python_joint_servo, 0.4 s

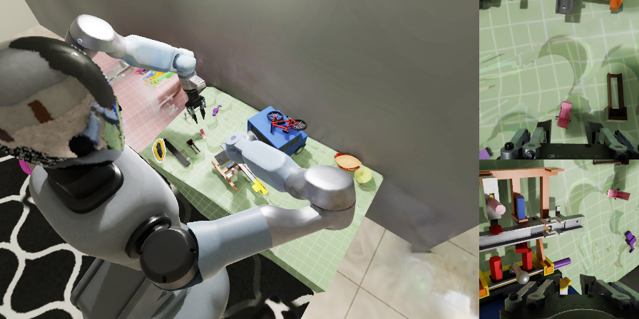R joints -149 -62 94 106 -22 -18 -32, 499 73 178, 46 44 -77, 12 83 54, 23. L joints -42 -45 109 -70 -39 1 55, 517 329 114, -4 -19 -98, -100 10 2, 38. Camera -15 -393 1122, 41 36 -84, 67 -75 0
right.servo_j([-2.604, -1.084, 1.632, 1.845, -0.379, -0.308, -0.557])
right.gripper.move(0.023)
left.servo_j([-0.738, -0.780, 1.906, -1.230, -0.683, 0.019, 0.953])
left.gripper.move(0.038)

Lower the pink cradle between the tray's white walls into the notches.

right.gripper.move(0.022)
left.servo_j([-0.701, -0.803, 1.894, -1.174, -0.562, -0.074, 0.962])
